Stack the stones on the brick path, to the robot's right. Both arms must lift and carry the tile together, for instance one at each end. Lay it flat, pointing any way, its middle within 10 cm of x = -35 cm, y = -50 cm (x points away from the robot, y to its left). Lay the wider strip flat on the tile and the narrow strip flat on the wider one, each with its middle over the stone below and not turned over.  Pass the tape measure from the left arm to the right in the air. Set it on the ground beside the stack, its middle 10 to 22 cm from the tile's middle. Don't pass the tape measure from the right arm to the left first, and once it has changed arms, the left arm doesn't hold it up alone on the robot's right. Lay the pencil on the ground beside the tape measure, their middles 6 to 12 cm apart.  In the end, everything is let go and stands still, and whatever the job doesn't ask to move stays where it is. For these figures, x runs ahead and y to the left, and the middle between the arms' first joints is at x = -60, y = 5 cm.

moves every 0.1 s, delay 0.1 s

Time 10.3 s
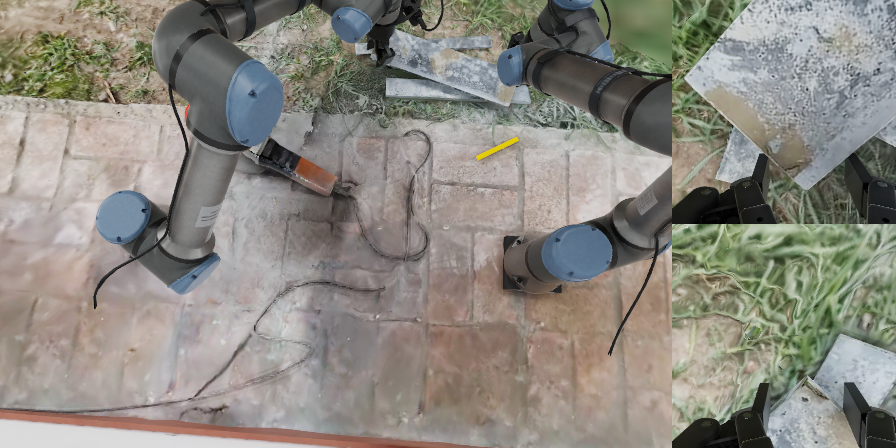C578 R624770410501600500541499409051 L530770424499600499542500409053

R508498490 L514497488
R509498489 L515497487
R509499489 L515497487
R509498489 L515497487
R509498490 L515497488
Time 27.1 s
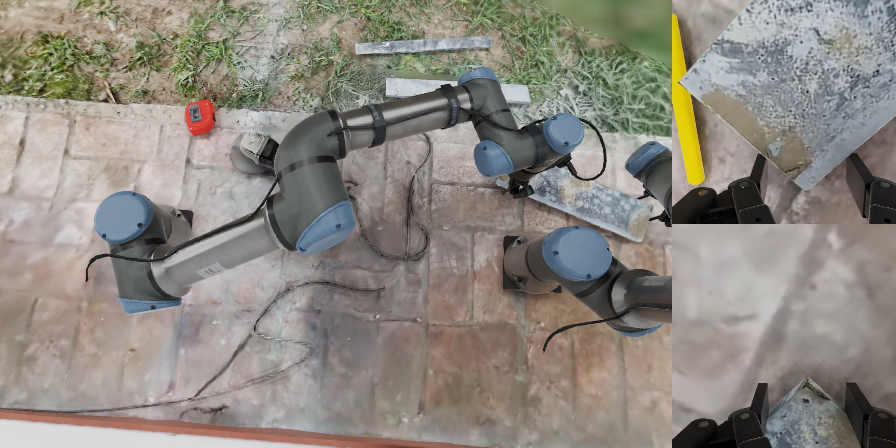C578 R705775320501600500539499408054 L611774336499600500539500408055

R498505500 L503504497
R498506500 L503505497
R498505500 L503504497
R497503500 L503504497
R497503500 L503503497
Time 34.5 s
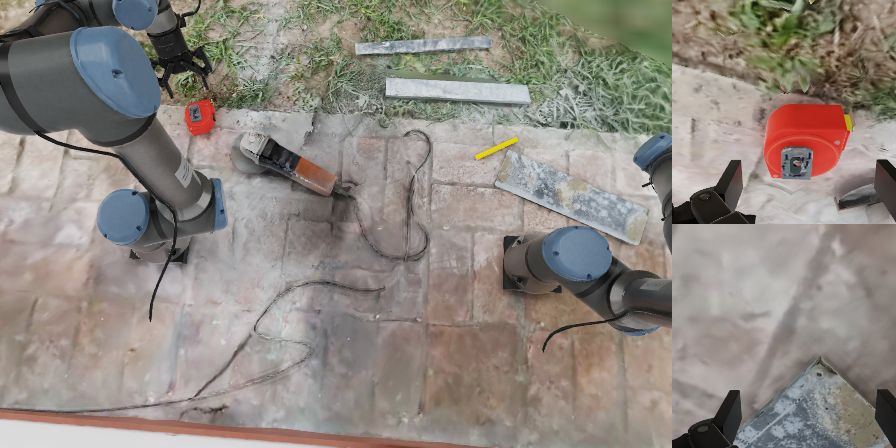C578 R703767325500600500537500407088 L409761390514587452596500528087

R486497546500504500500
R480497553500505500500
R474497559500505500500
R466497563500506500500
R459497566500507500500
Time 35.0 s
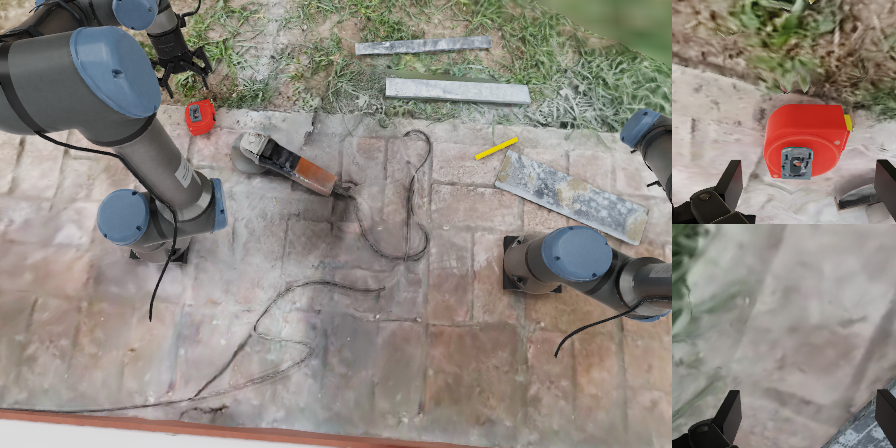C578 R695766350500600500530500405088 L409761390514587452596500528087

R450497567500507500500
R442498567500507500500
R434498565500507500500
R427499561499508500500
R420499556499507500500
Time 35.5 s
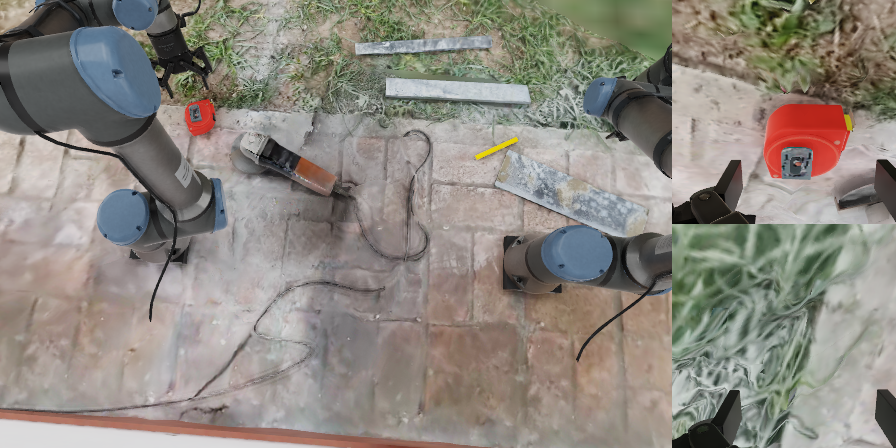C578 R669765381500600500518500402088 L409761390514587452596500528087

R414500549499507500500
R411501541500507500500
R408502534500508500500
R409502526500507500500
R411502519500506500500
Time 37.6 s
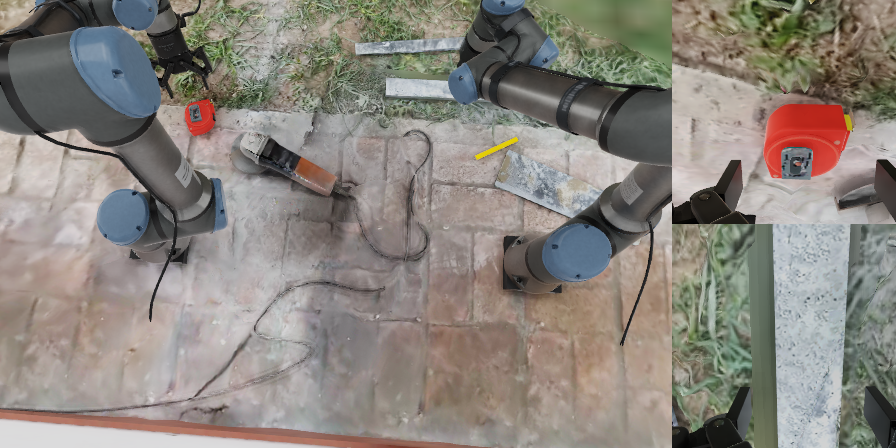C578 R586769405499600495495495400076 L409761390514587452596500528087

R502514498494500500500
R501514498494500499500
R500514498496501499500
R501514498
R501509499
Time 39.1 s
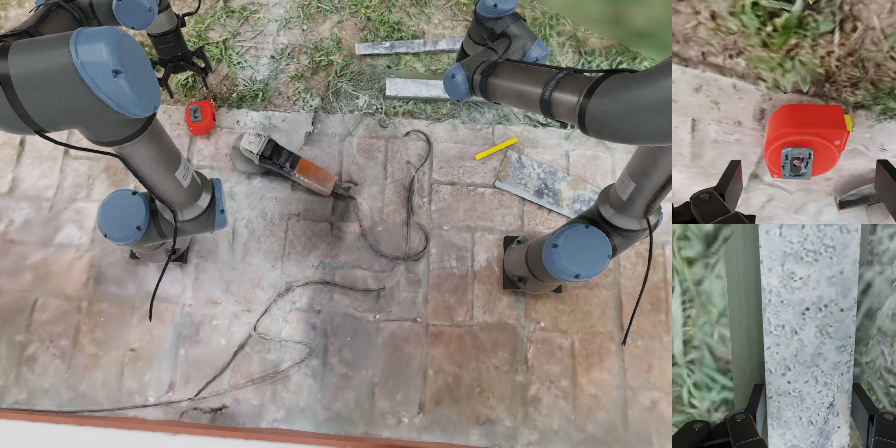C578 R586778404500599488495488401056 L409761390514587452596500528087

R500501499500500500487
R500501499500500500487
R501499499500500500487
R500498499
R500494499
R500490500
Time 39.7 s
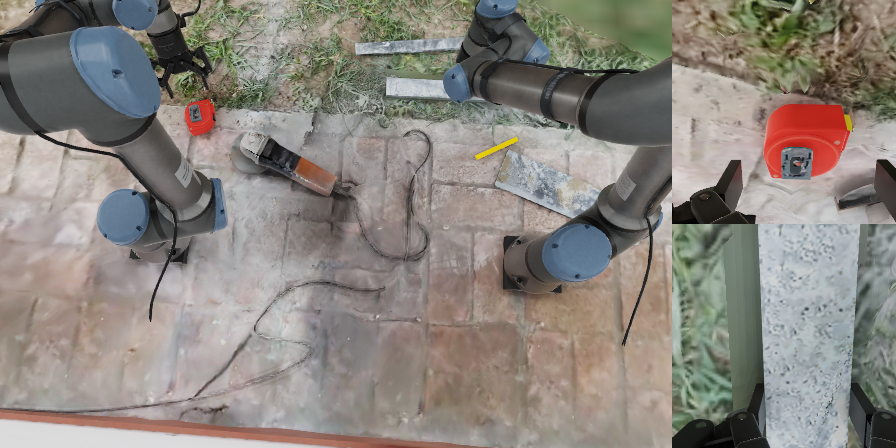C578 R587778403500599488495488401056 L409761390514587452596500528087

R500485501
R499484501
R499483501
R499483501
R499488501
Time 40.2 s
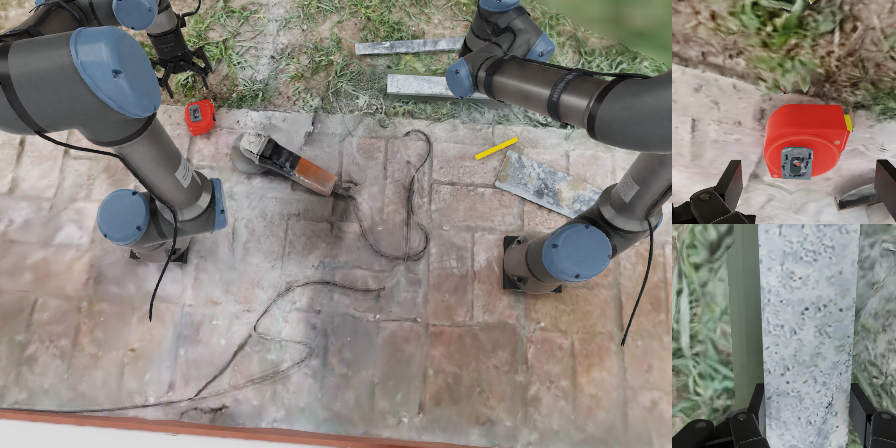C578 R587772403500599488495488401056 L409761390514587452596500528087

R499493501
R499498501
R499498501
R499498501
R499498501
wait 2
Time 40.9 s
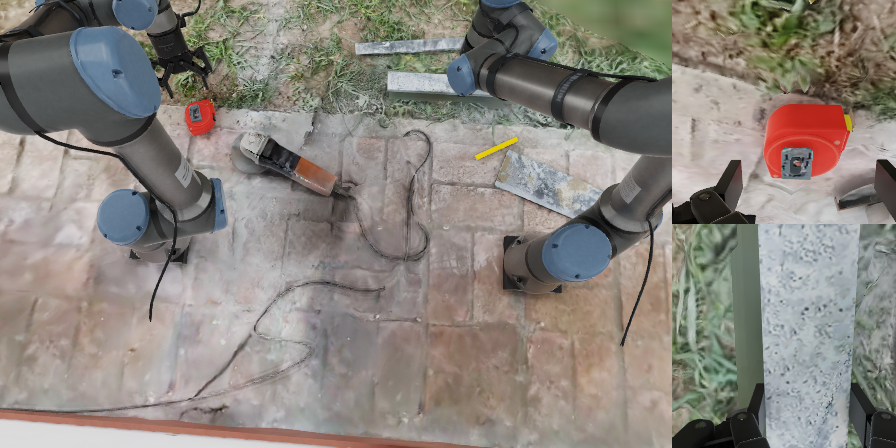C578 R586770404500599488495488401056 L409761390514587452596500528087

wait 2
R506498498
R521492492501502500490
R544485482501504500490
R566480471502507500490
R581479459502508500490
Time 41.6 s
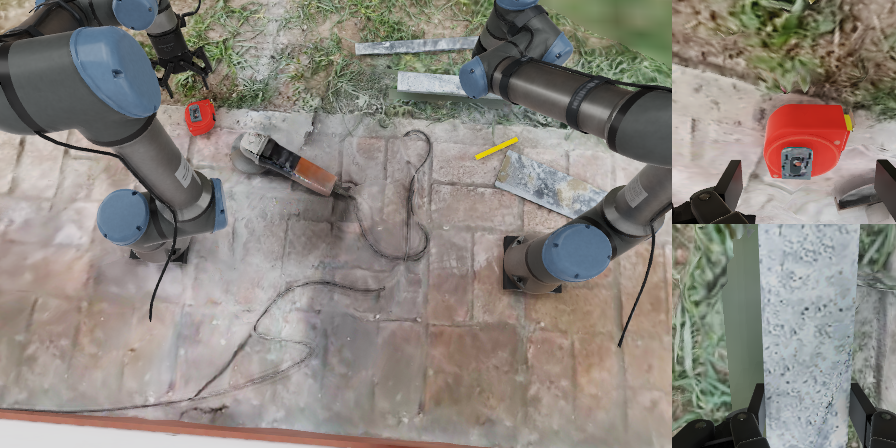C578 R603764396499599490489490401056 L409761390514587452596500528087

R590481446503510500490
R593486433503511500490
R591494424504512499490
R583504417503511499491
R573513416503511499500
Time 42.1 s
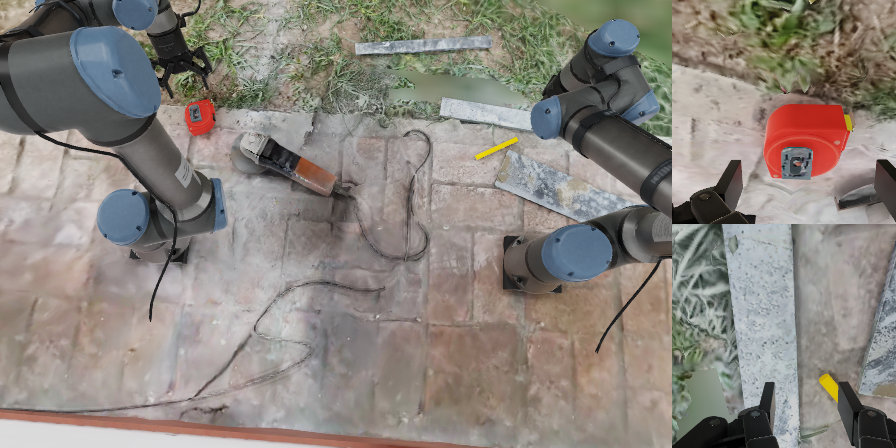C578 R638760366498600496474495404043 L409761390514587452596500528087

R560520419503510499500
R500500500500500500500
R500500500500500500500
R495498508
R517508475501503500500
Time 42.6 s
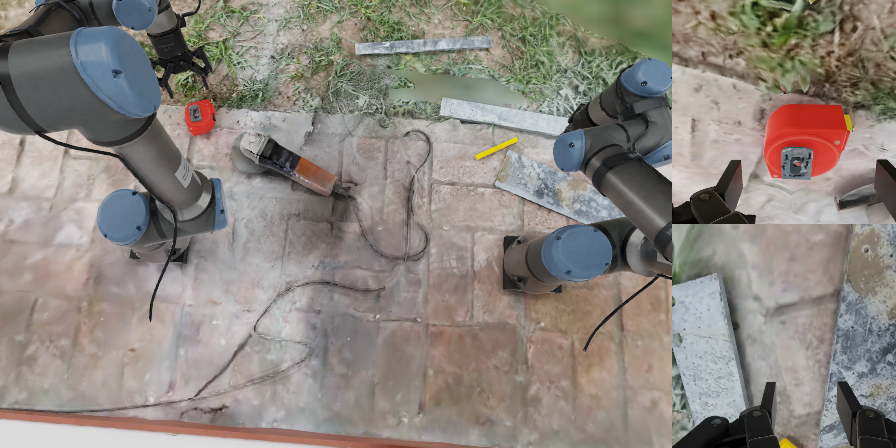C578 R649763351498600498467497406043 L409761390514587452596500528087

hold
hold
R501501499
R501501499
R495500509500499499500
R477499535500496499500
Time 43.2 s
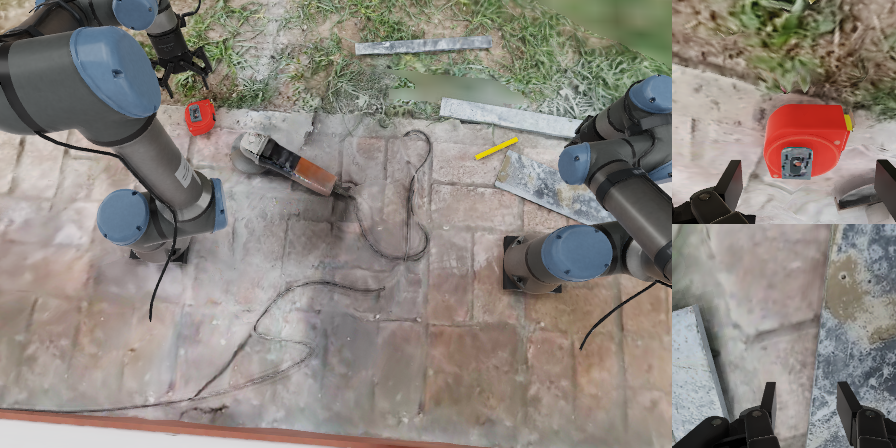C578 R649763351498600498468497405043 L409761390514587452596500528087

R453499566501491499500
R433504582502488499500
R429511576502489499500
R445512552501492499500
R473507525500497500500
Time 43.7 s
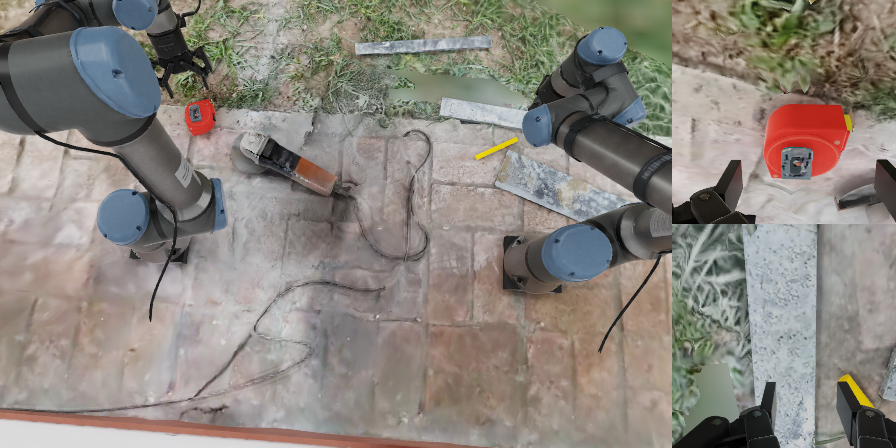C578 R624765382500600500482500402043 L409761390513587452596500528087

R493502506
hold
hold
hold
hold
R500505500499500499531
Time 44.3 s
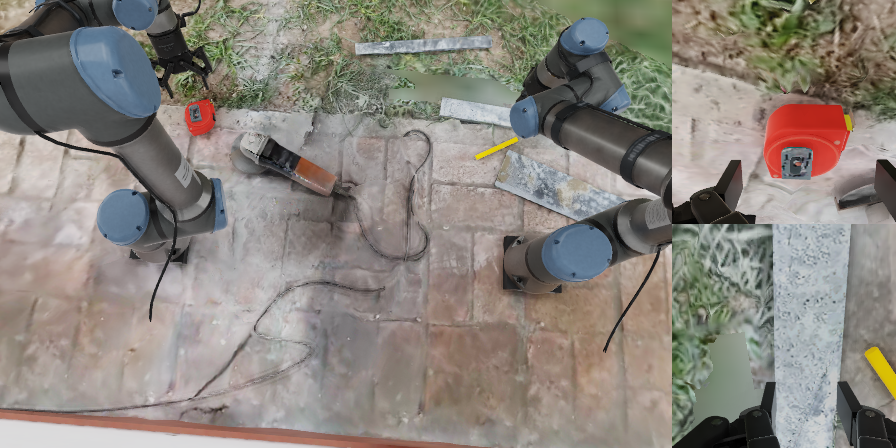C578 R623766384500600500483500402043 L409761390513587452596500528087

R501509499497500499531
R501513499496501498530
R501512499495501498517
R501513498495501498505
R501512499495501499500
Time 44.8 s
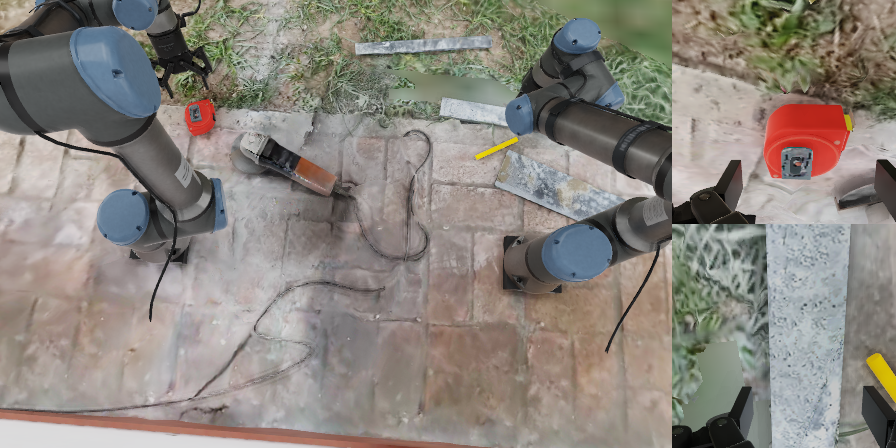C578 R623771383502600494481494402074 L409761390513587452596500528087

R501513499
R500513499
R500511499
R500509499
R500506499
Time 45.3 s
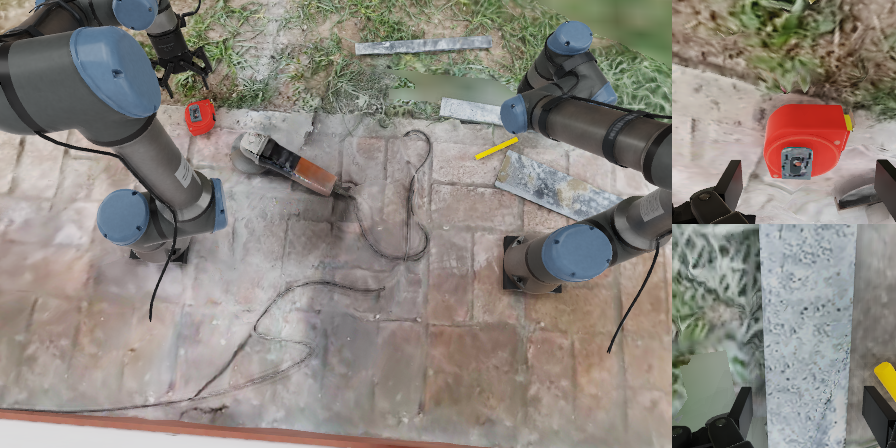C578 R623776383502600491481492402074 L409761390513587452596500528087

R500505499
R500504499
R500503499
R500502499500500500469
R500501500500500500469
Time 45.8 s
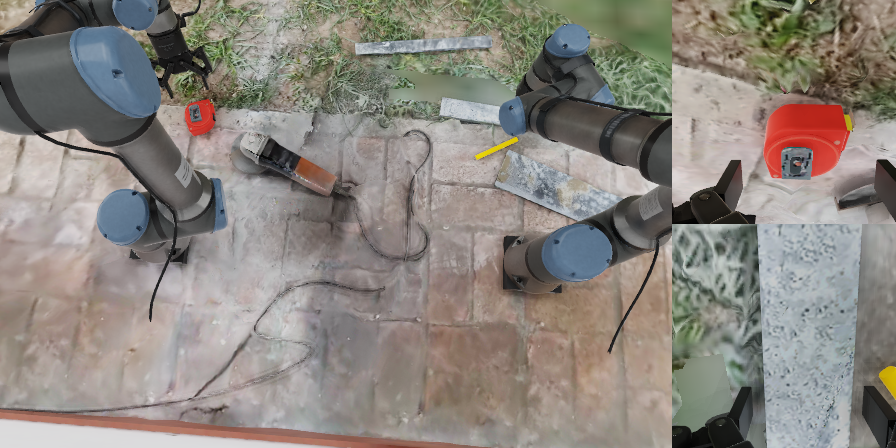C578 R623778383502600491480492402066 L409761390513587452596500528087

R500500500500500500469
R500500500500500499486
R500500500500500499487
R500500500500500500487
R500498500
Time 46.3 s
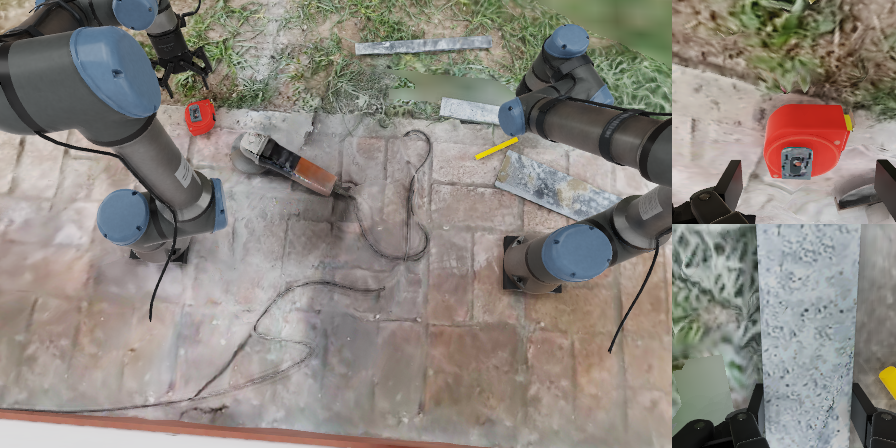C578 R623778383503600491480492402057 L409761390513587452596500528087

R500497500
R500493500
R500490501
R500486501
R500484501
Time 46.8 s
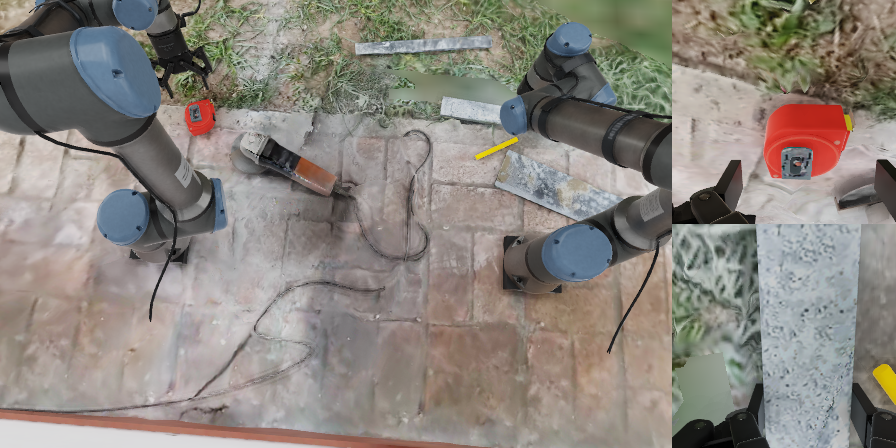C578 R623774382502600491480491402057 L409761390513587452596500528087

R500482501
R500483501
R500489501
R500495501
R500498501
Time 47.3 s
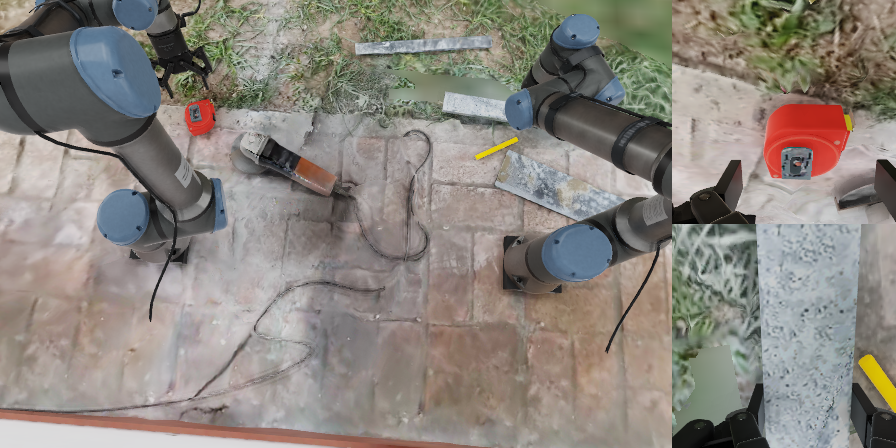C578 R623770382502600491480491402057 L409761390513587452596500528087

hold
hold
hold
hold
R506498495
R522493482501502500490
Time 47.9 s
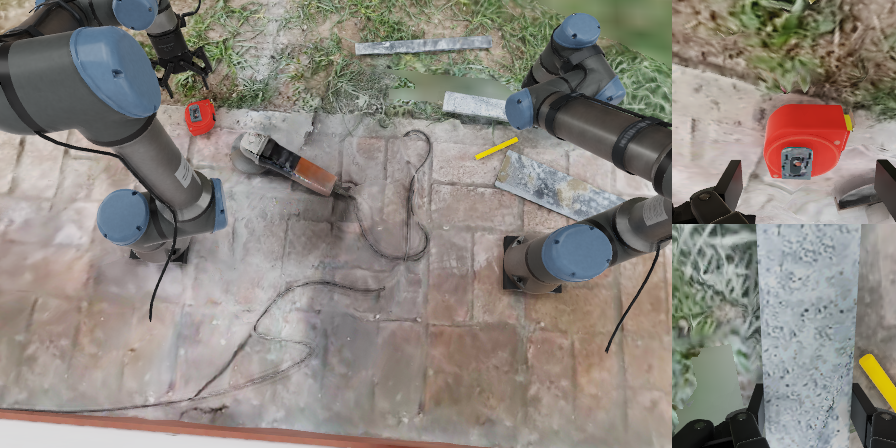C578 R624769382502600491480492402057 L409761390513587452596500528087

R543488461502505500490
R560487441503508501490
R566492426504510501490
R564501418504511501490
R555510417504510500490
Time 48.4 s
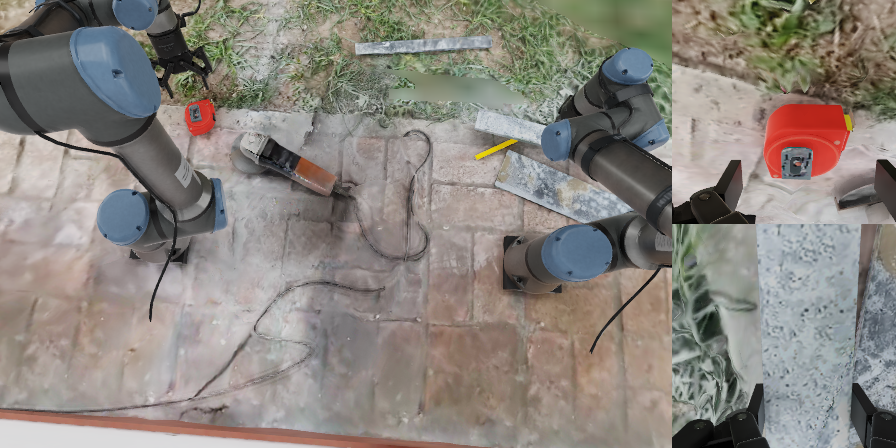C578 R647765355500600496469496405057 L409761390513587452596500528087

R543517424503509500490
R530519439503507500490
R518514462502505500490
R508507483
R502502496
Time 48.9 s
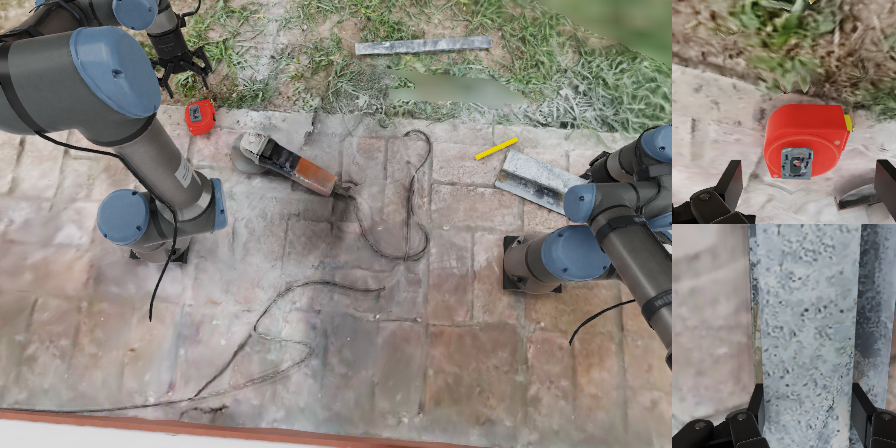C578 R659771331500600500459500409057 L409761390513587452596500528087

hold
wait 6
R500505500
R500509500
R500510500
R500507500
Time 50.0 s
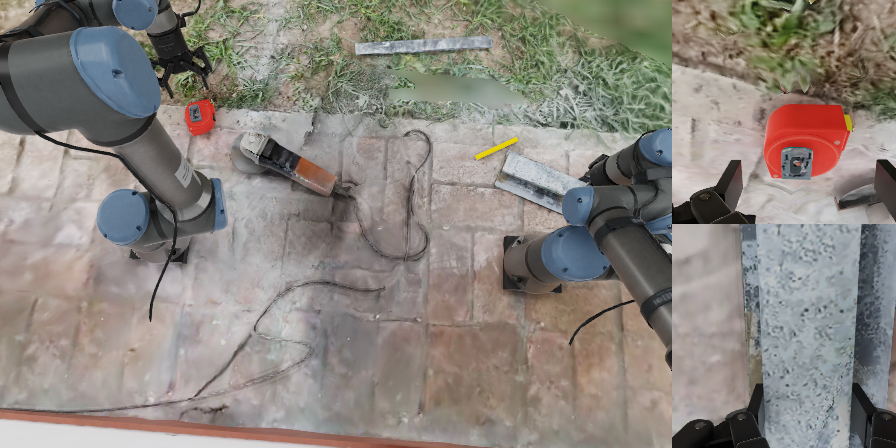C578 R659774330500600500459500409057 L409761390513587452596500528087

R500505500
R500505500
R500504501
R500503501
R500501501500500500520
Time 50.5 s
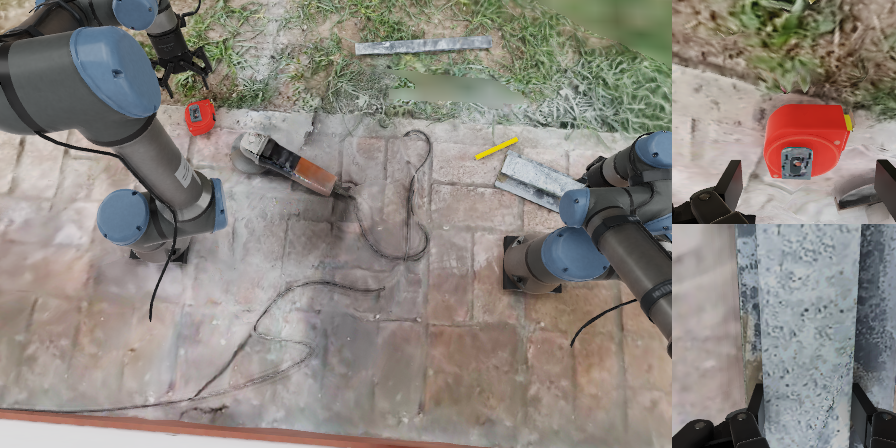C578 R659776330500600500459500409057 L409761390513587452596500528087

R500500500500500500520
R500500500500500500520
R500500500500500500510
R500498500
R500497500
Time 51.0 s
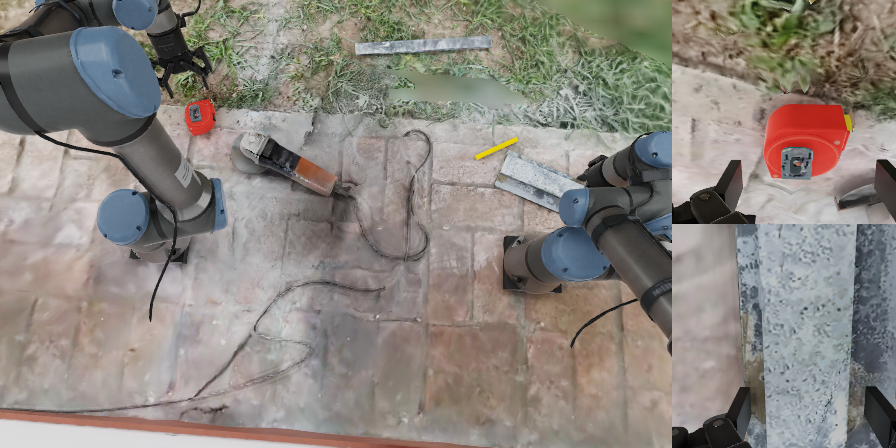C578 R659776330500600500459500409076 L409761390513587452596500528087

R500493500
R499490501
R499486501
R500485501
R500484501
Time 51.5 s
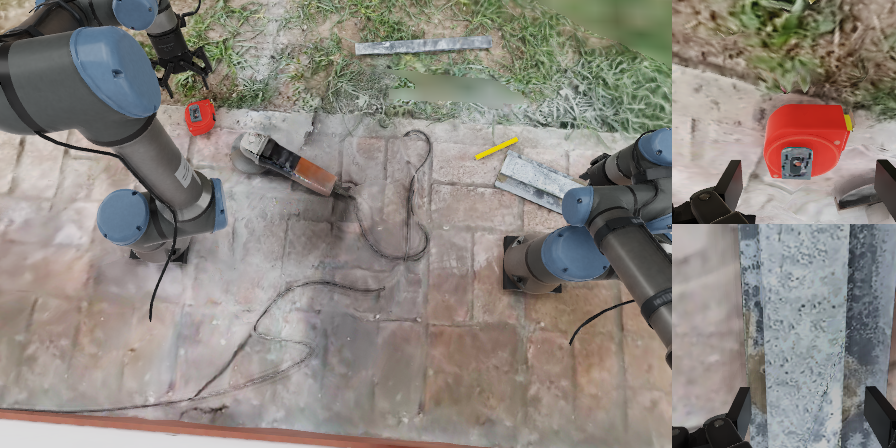C578 R659771330500600500459500409076 L409761390513587452596500528087

R500484501
R500489500
R500495500
hold
hold
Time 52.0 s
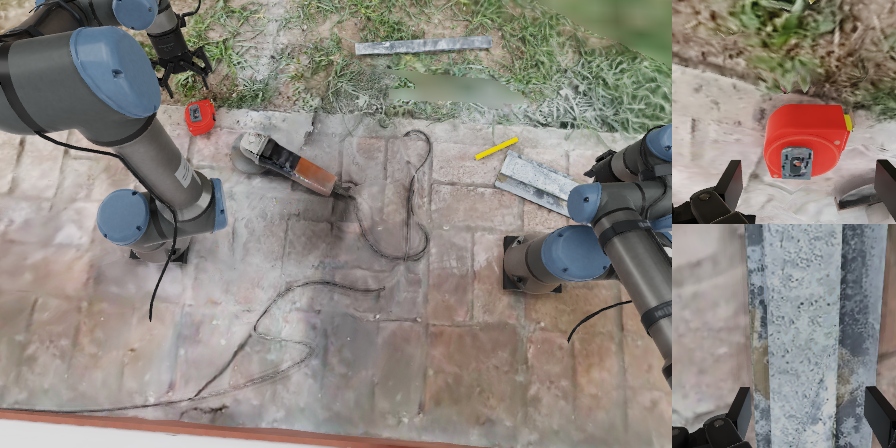C578 R659767330500600500459500409076 L409761390513587452596500528087

hold
R499497504
R495490515500498500500
R490481531500496500500
R482473548500494500500
R475468564500493500500
R465466578500491500500
R454468589500490500500
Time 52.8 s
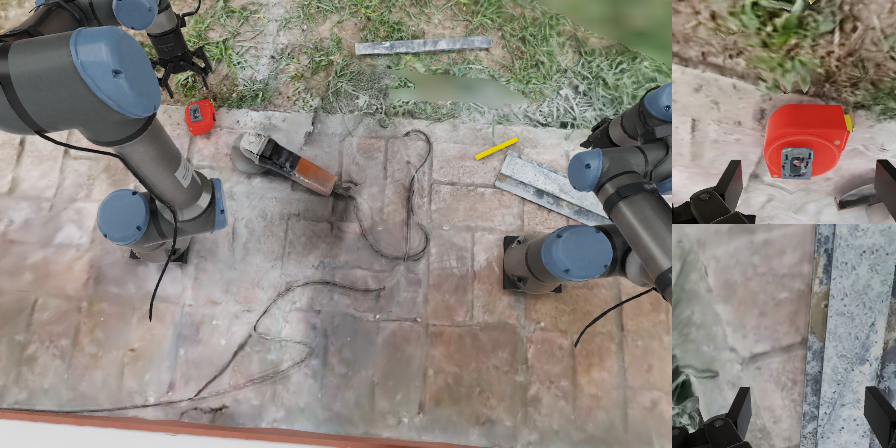C578 R651755354500600500468500405076 L409761390513587452596500528087

R442473597500489500500
R430480601500488500500
R420490602500487500500
R410501598500487500500
R404512591500488500500
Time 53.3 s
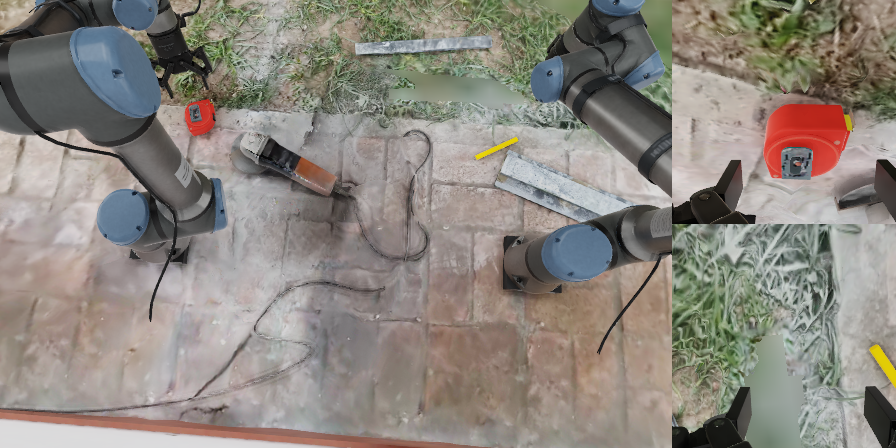C578 R621747400500600500487500401076 L409761390513587452596500528087

R400521581500489500500
R400528570500489500500
R405533557500490500500
R415534544500491500500
R429532532500493500500
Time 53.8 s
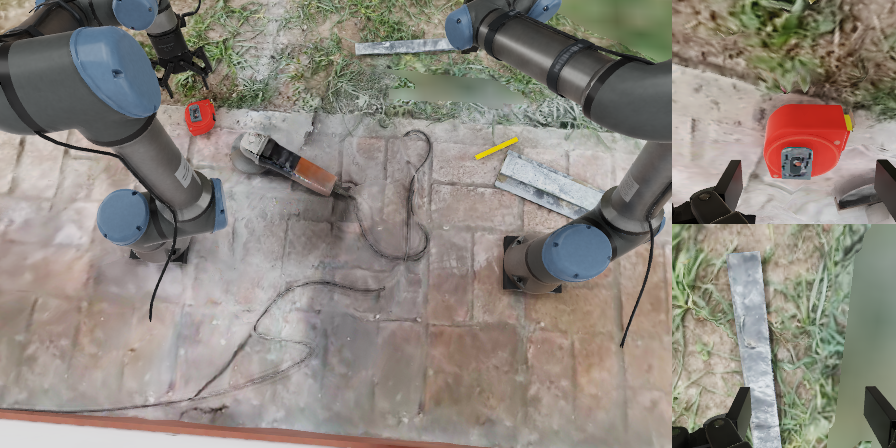C578 R575761434500600500504500400076 L409761390513587452596500528087

R446526521500495500500
R467517512500497500500
R486507505
R496502502
hold
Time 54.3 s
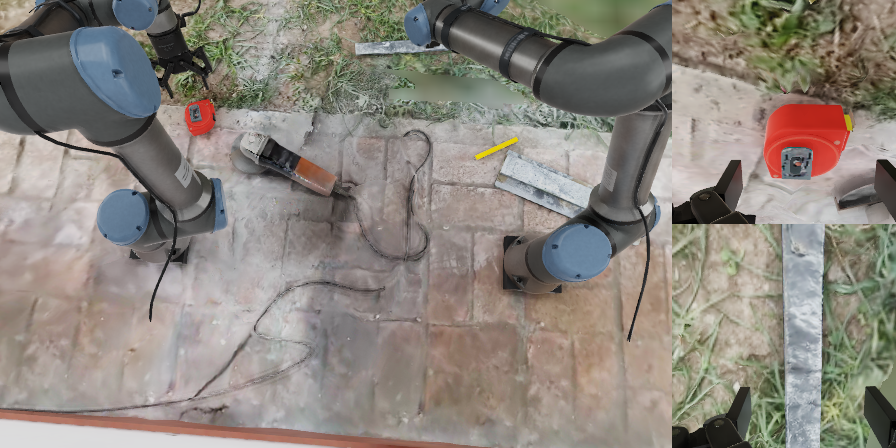C578 R564766439500600500508500400076 L409761390513587452596500528087

hold
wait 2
R500505498502500500477
R500510497504500501477
R501514497506500501478
R501512499507500501494
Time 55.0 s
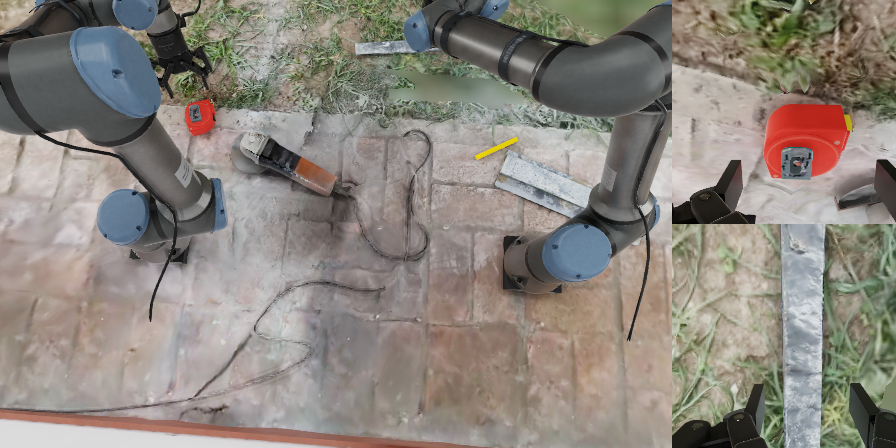C578 R564770439500600505508505400053 L409761390513587452596500528087

R500512501507500501500
R500511501507500501500
R500512502504500501500
R501514501
R500509501
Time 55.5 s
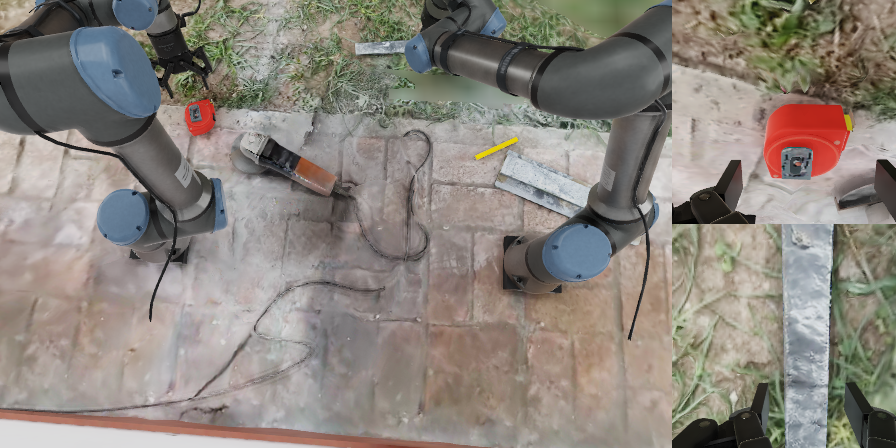C578 R564776439499599512508512401053 L409761390513587452596500528087

R501506501
R501505501
R501506501
R501506500
R501504500
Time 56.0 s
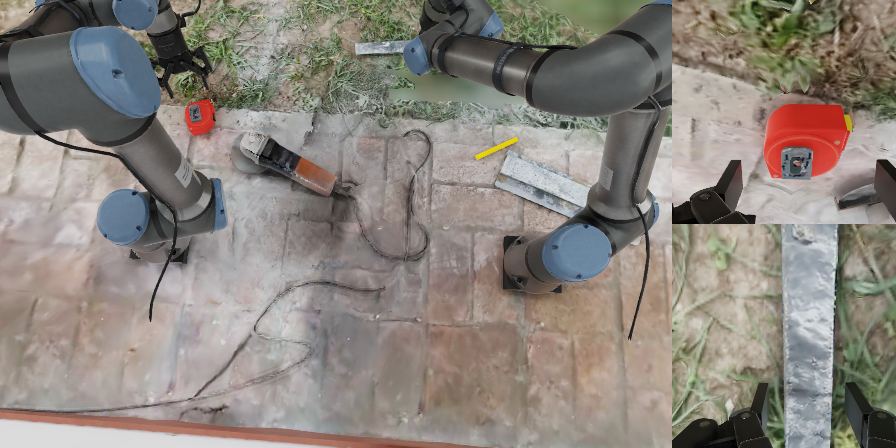C578 R564778439499599512508512401053 L409761390513587452596500528087

R501504500
R501502500500501500467
R501502500500501500467
R501501500500500500468
R501501500500500500484
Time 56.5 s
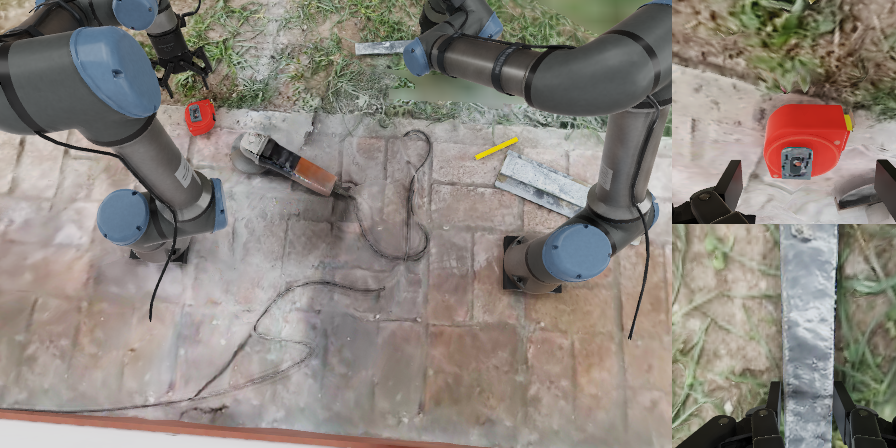C578 R564778439499599512508512401033 L409761390513587452596500528087

R502499498500500499487
R501500499500500500487
R500500500500500500487
hold
hold
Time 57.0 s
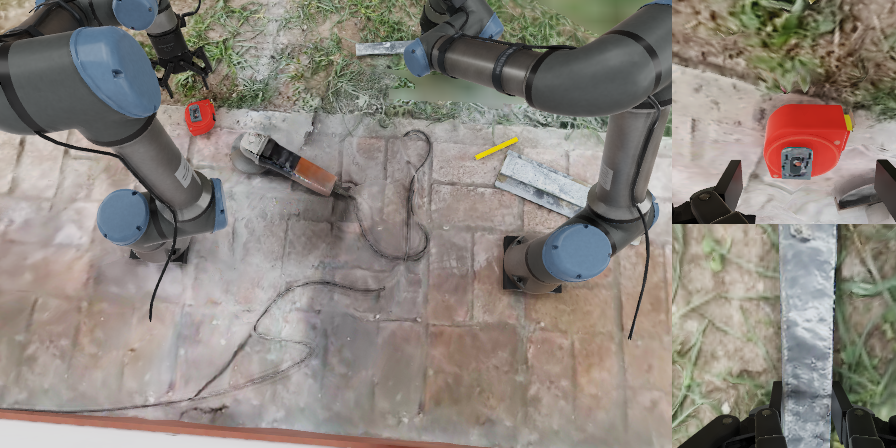C578 R564778439499599512508512401033 L409761390513587452596500528087

hold
hold
hold
R500500501
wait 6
R501498500
R501497500
R500493500
R500489500
R499484501
R499483500
R499481501
